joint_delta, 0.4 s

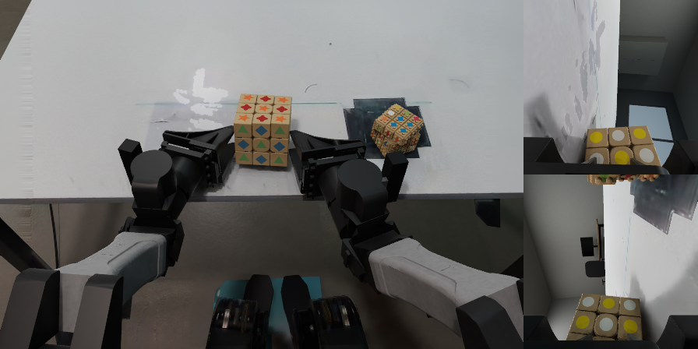R joints 21 127 80 40 10 93, 590 -11 54, 97 19 -13, -13 0 -99, 38. L joints -7 131 82 43 14 -91, 613 95 46, 93 -36 -9, 10 0 99, 38. Camera 110 48 629, 59 0 -81, -2 -100 -1

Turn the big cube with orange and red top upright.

R480502503497507500501 L510480504443501509501
